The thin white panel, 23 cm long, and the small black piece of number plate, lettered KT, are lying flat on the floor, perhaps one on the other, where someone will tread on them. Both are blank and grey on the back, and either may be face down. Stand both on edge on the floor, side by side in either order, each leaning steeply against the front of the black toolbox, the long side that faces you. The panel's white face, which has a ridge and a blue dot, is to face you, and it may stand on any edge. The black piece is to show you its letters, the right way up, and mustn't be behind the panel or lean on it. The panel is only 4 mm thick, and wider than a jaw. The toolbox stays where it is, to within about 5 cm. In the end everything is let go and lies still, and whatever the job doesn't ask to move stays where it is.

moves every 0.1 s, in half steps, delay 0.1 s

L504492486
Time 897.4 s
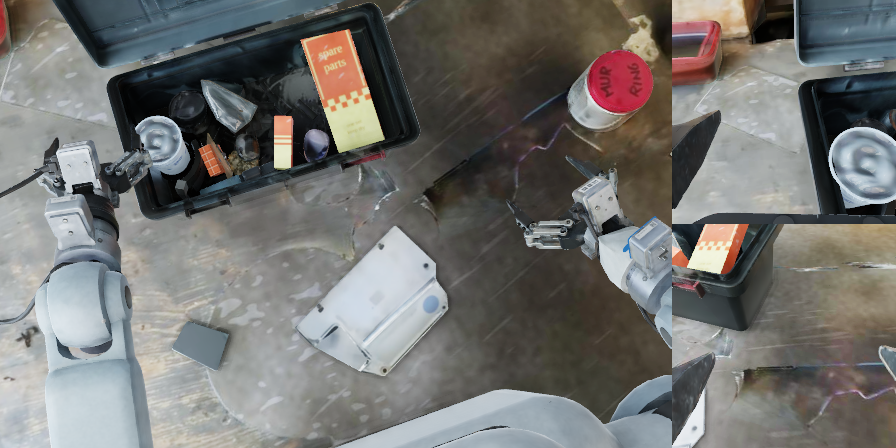C581 R569785312452558566581501558102e640692195 L421781330485554583598500518102e448742177

L508486471
L517496442490492489500
L525508420479486476500e473478452
L535518416477482471471e404454450
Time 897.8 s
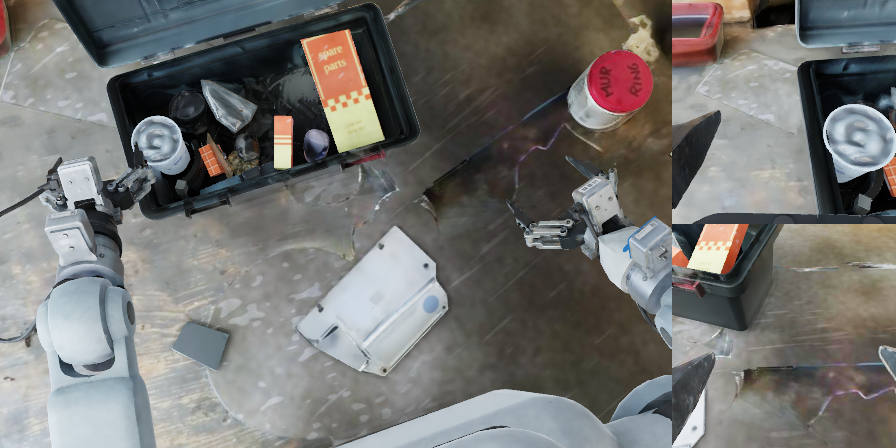C581 R569785312452558566581501558102e640692195 L424781321485560579597495522102e448741172

L531530413473482476471
L543544414472482474479
L542546418474480474494
L535550420473476478500
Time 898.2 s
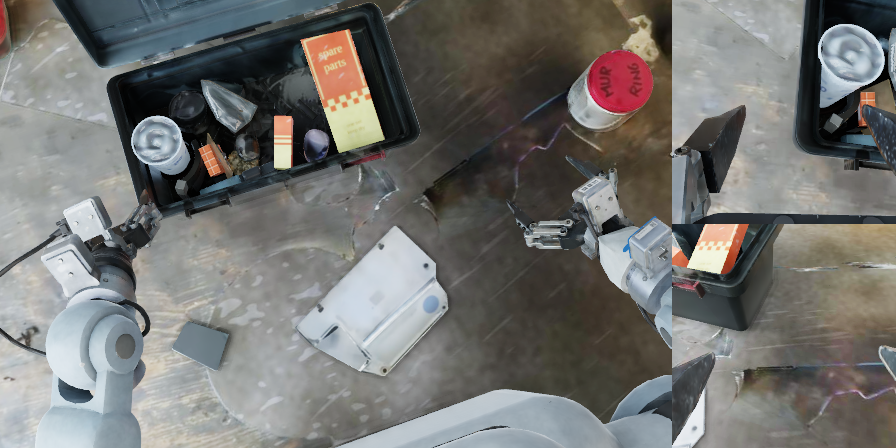C581 R569785312452558566581501558102e640692195 L430788304488576563590481540074e436734165

L535554420473474478500e515502490
L539554423473474478500e525506492
L534556424472474480500
L536558427472472480500
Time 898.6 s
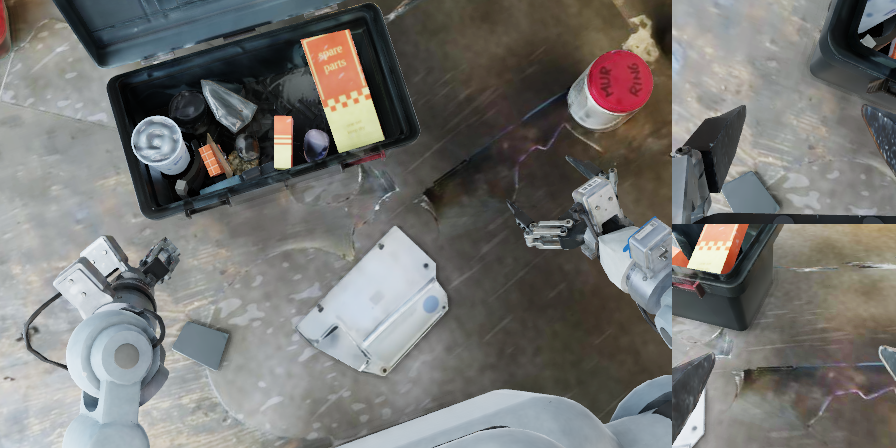C581 R569785312452558566581501558102e640692195 L437800287491589544576478561074e439735163

L531562423472470482500e522508502
L530566425471468484500e505504503
L529568423468470487500
L533568430470470488500
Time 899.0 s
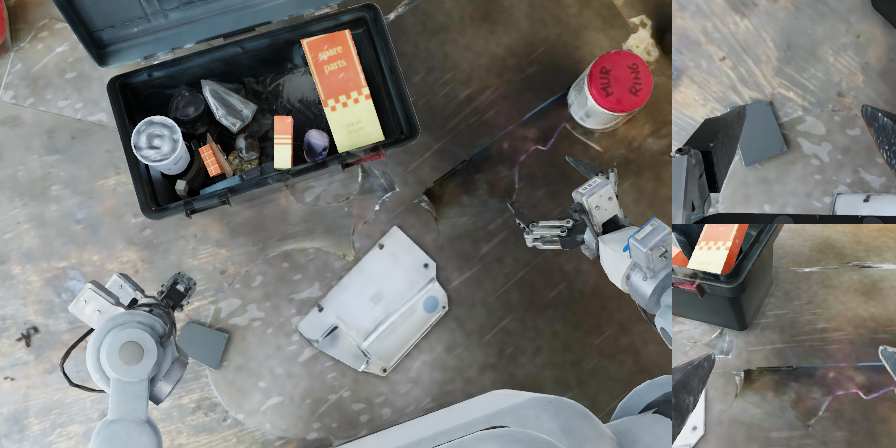C581 R569785312452558566581501558102e640692195 L443812271495597522558485580074e446737163

L531568436470470490500e504508518
L523560446475476493500e479502517
L513554458480484497500
L511542474490492497500
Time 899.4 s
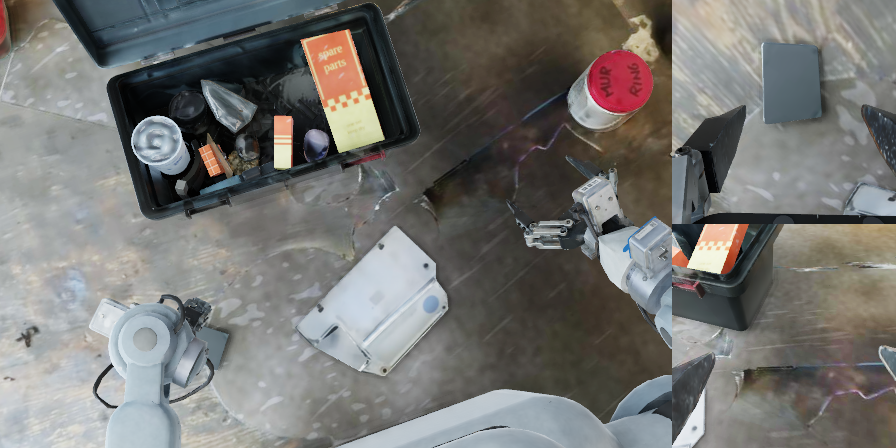C581 R569785312452558566581501558102e640692195 L449825259499600503540498592074e448739166

L507530487
L502514492e479494501
L502506492e479496501
hold
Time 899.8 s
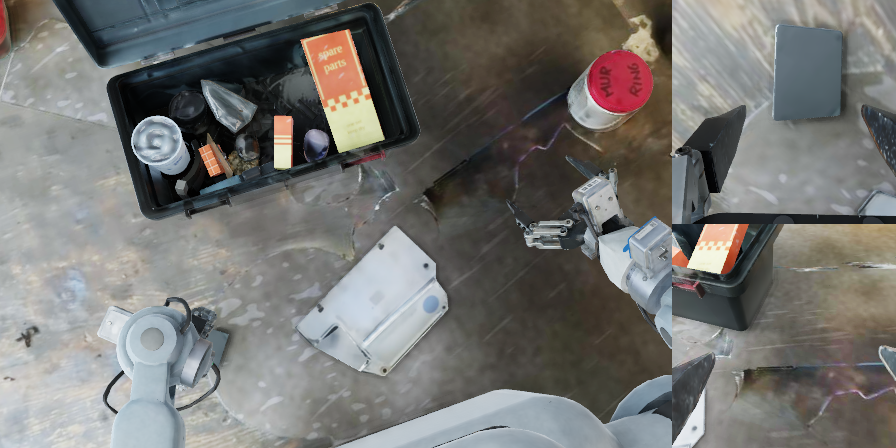C581 R569785312452558566581501558102e640692195 L450830256500600500538500593074e448739166

hold
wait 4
L498512506
L496522509500498500500
L494540509
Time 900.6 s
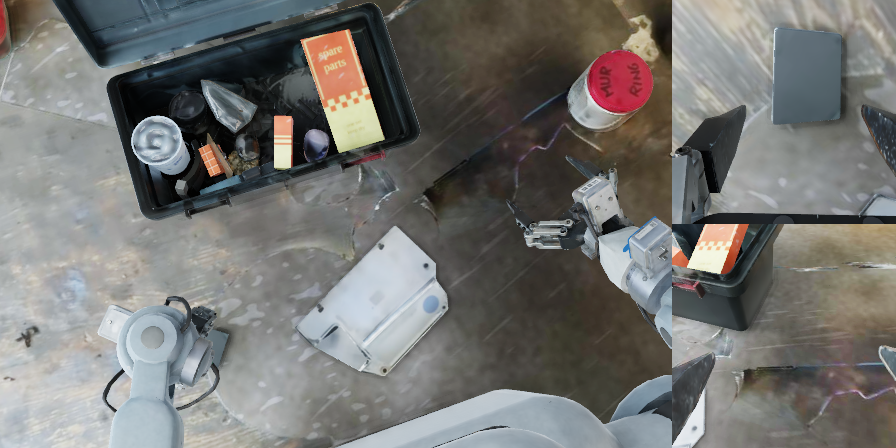C581 R569785312452558566581501558102e640692195 L450831257500600501538500593074e446739167

L497554512
L499546504e488504522
L500532500e484500514
L498514499
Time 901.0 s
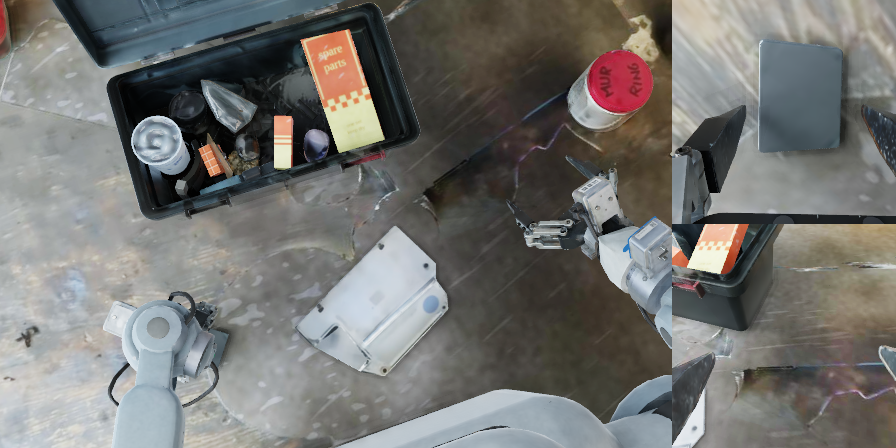C581 R569785312452558566581501558102e640692195 L449840259500600501537499593074e446740171

L501504498
hold
hold
L501504498498498499494
L499506498498498499494
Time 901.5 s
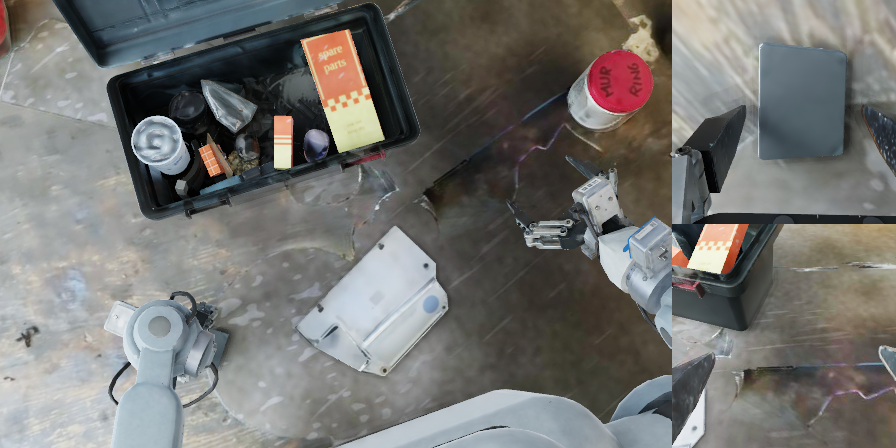C581 R569785312452558566581501558102e640692195 L449841258499600500537500593073e445740171

L498504499500500500468
L502502501500500500471
L502502501500500500480
L501502498500500500486
